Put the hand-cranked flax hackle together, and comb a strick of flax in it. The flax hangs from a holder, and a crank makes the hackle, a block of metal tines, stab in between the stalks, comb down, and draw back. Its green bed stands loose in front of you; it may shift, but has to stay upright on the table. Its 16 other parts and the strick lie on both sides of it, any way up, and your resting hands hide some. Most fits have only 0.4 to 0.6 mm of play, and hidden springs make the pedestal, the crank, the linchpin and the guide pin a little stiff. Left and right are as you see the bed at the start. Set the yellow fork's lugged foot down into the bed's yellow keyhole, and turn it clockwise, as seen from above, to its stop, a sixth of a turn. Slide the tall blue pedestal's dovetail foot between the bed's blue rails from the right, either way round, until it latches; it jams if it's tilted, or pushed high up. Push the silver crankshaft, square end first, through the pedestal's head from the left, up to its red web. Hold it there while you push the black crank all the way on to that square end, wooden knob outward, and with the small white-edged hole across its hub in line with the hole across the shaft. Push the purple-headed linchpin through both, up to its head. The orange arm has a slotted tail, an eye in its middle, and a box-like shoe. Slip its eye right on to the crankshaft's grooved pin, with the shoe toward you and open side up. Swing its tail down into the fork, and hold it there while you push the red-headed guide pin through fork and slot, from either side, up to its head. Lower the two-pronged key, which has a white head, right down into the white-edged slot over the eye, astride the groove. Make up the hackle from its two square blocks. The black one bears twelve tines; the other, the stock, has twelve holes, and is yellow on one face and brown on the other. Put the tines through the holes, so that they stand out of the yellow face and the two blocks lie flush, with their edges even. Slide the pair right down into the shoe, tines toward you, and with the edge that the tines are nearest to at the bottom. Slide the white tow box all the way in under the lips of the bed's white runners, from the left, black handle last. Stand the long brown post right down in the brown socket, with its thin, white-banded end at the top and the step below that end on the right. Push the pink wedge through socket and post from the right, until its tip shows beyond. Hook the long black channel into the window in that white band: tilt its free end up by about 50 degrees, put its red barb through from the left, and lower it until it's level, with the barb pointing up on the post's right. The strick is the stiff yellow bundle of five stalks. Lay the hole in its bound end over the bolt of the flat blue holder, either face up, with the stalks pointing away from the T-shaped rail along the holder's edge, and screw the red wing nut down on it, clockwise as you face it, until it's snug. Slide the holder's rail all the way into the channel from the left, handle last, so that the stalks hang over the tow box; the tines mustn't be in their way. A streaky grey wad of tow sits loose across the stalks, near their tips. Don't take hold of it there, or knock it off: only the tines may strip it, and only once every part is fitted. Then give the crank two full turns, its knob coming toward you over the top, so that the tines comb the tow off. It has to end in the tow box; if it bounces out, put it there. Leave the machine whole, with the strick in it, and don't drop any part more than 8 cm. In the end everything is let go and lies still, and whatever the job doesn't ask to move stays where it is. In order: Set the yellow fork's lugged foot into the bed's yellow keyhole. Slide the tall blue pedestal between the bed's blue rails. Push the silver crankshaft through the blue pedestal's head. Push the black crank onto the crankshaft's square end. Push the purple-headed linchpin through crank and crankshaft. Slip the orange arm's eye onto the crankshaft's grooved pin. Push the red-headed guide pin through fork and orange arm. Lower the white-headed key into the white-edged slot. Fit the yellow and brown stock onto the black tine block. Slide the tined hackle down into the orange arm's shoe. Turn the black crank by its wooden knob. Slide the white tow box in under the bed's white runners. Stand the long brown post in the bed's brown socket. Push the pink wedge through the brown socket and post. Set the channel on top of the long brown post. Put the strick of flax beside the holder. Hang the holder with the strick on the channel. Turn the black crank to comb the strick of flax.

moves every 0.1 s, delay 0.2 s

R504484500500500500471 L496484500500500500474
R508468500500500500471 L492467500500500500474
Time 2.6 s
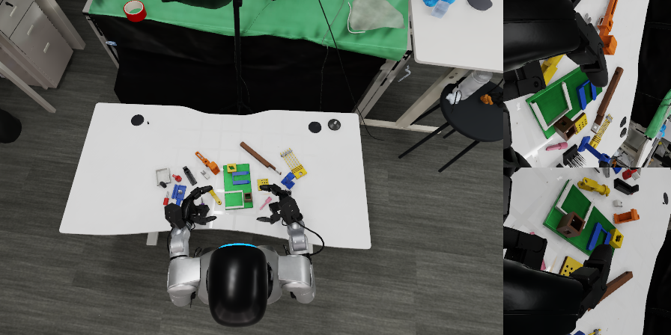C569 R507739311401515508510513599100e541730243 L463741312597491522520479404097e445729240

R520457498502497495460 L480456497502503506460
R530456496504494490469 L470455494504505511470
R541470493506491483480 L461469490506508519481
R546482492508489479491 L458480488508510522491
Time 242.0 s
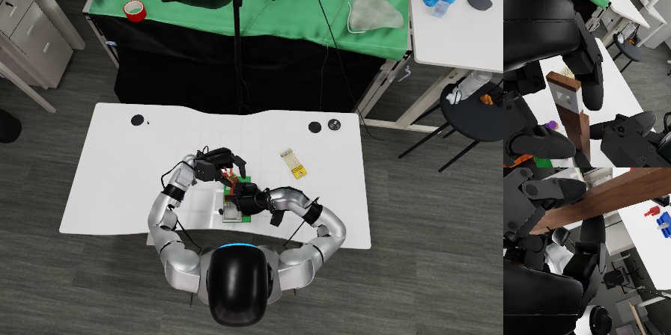C569 R492724317464553577416518449017e559707282 L487713323550566443416520450024e433703290

L499502501500499500487
L499502501500499500487
L499502501500499500487
L499502501
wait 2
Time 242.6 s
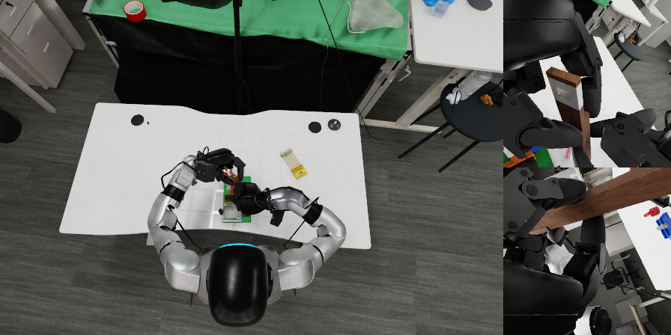C569 R492724318465553577416518449017e559707282 L487714323549566443416520450017e433703290

hold
R500500500500500501520
R500500500500500501520
R500500500500500501516
R502502500500500499511
R502502500500500499508 L501499499
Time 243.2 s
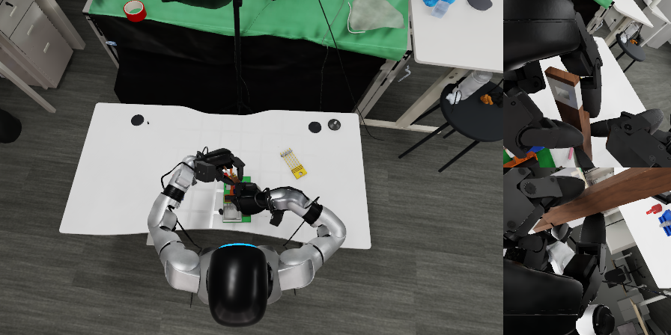C569 R492723317463552577416517448023e559707282 L487714323550566444416519449017e433704289

R501502500500500499507
R501502500500500499506
R501501500500500499505
R501501500500500500505
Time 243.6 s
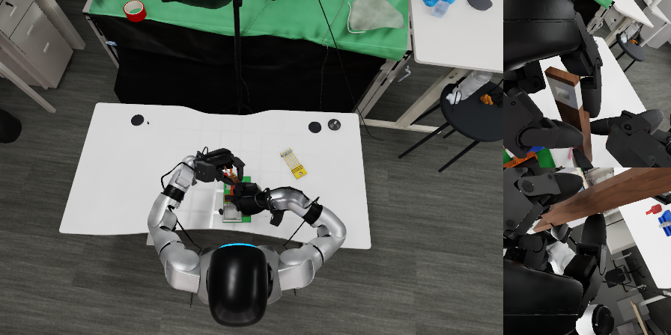C569 R492723317463552577416517448026e559707282 L487714323550566444416519449017e433704289

R503497495500500500505
R505493490500500500505
R505489487500500501505
R503489486499500501505
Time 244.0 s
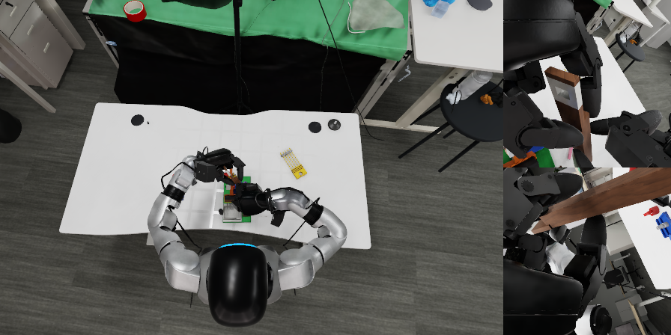C569 R493723316465552577416518449026e560707281 L487714323550566444416519449017e433704289

R501493491499500501505
R499496495499499501505
R500499498500499501505
R500500499500500500505
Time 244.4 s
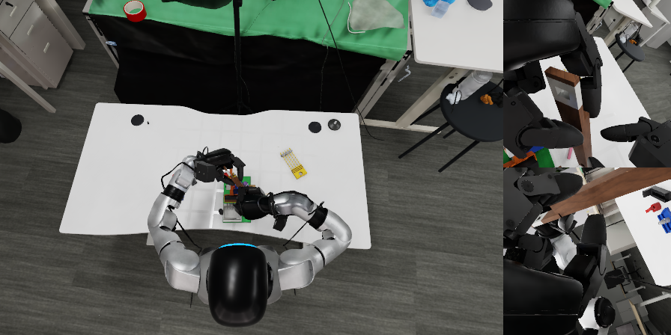C569 R494720313464552577416518449026e562705279 L487714323550566444416519449017e433704289

R500500499500500500505
R499499500500500500505
R499499500500500501505
R499499499500500500505
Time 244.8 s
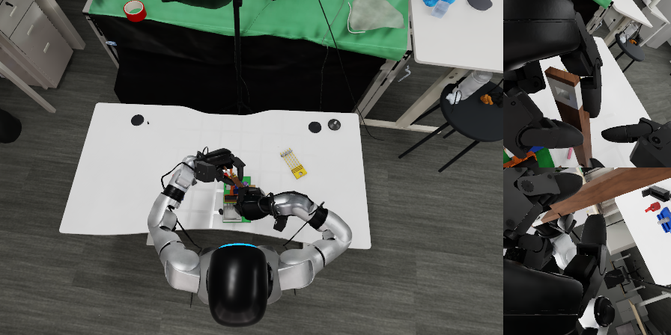C569 R494721313464553577416518449026e563705278 L487714323550566444416519449017e433704289

R513500491489504501505
R527500483479508501505
R537503480472511502500
R536505480470511503500
R532521495472510504500
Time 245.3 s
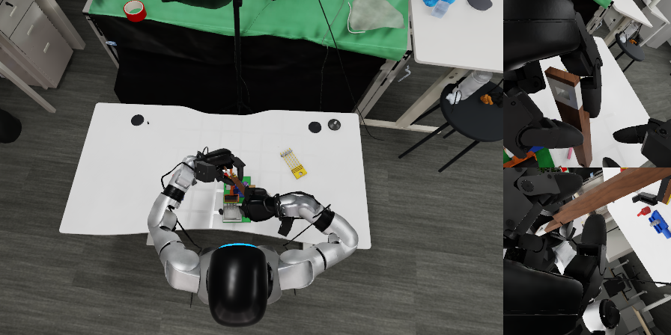C569 R503721309471567569412509454027e566702274 L487714323550566444416519449017e433704289

R529534510475509504500
R527547522477509502500 L504501492507506505490
R528554525479508499500 L507503485514512510490
R526551524482507499500 L509506480520517513490
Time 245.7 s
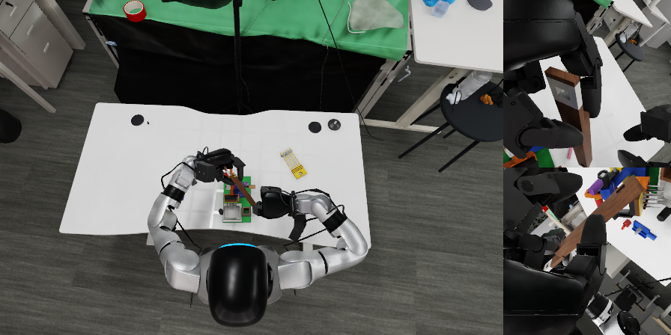C569 R513731311474584548407491464027e568700271 L487714322548567444415520451017e433703290

R525548520483507498500 L508507479521518514490
R522539515486505498500 L508507479521518514490
R519532513489504498500 L508507480521518514490
R514519506493503498500 L509508480521517513490
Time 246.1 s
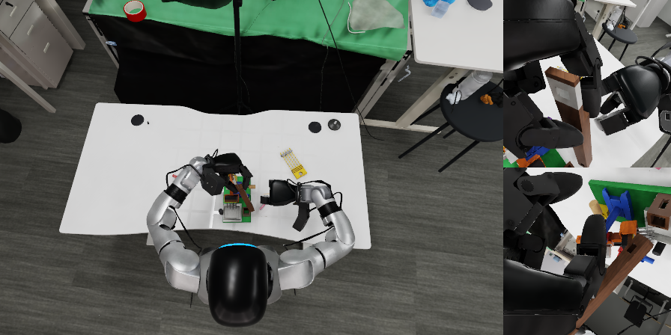C569 R519746319476591532405484474027e563705278 L491715315525585454404514474017e433701291

R509510502496502498500 L508508480521517513490
R504502499 L506513486515512510490
R503501500 L503518493509507506490
L501515499504502503490
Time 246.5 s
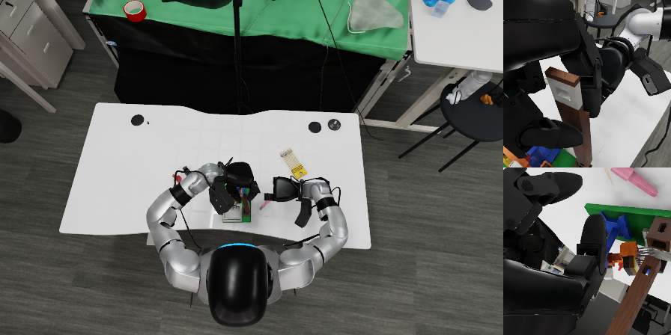C569 R522751321478594527404484477027e560707281 L494717308504596472400503497017e434699292

L499508500
L499504501
L499502501
L499502501
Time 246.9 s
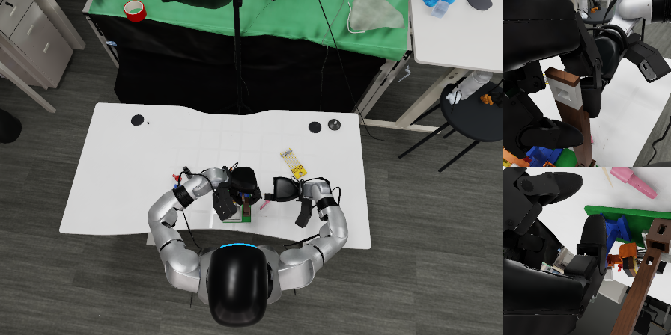C569 R522751321478594527404484477027e560707281 L495720307501597475400501500017e435700292

L499502501
L499502501
hold
hold
hold
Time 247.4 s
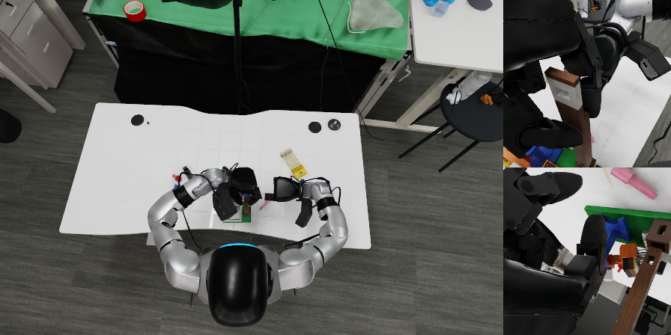C569 R522751321478594527404484477027e560706281 L494721307501597475400501499017e435700292

hold
L500503501
L500506501
L500506500
L500507499
L500508499
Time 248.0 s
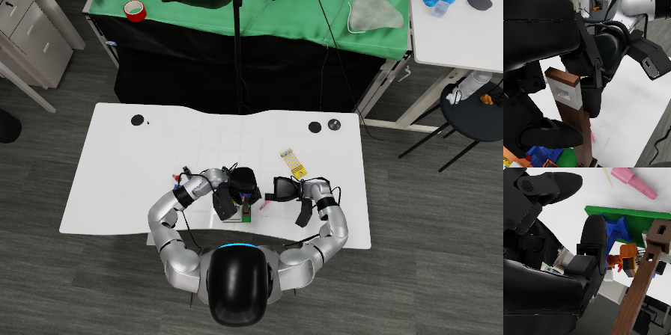C569 R522751321478594527404484477027e560706281 L494722308501597475400501499017e435701292

L500508499
L501508499
L501508499
L501507499
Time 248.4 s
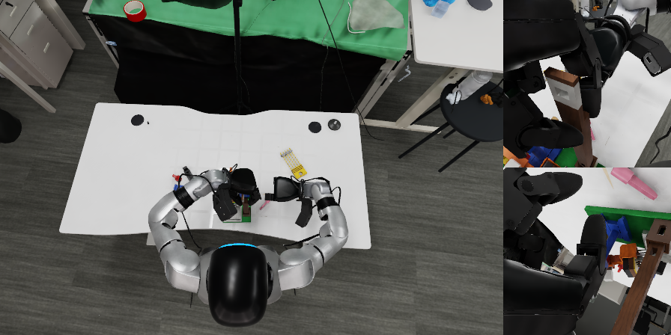C569 R522751321478594527404484477027e560706281 L494725308501597475400501499017e435702291

L500507499
L500508499
L501508499
L501508499
